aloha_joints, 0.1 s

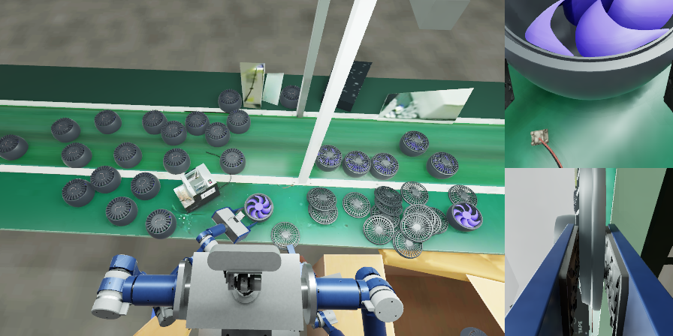R joints -142 79 73 -91 4 -49 81, 229 -185 13, 96 27 -3, -3 -1 -100, 12. L joints -73 -100 148 -117 22 68 1, 362 11 50, 50 -53 -68, -73 -68 -1, 86. Camera -83 -20 1346, 48 1 -88, 2 -100 0
[-1.267, -1.750, 2.587, -2.047, 0.388, 1.181, 0.009, 1.00, -2.471, 1.385, 1.278, -1.595, 0.075, -0.859, 1.408, 0.14]

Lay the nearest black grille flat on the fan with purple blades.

[-1.267, -1.751, 2.587, -2.047, 0.388, 1.181, 0.009, 1.00, -2.496, 1.362, 1.273, -1.674, 0.083, -0.806, 1.402, 0.00]
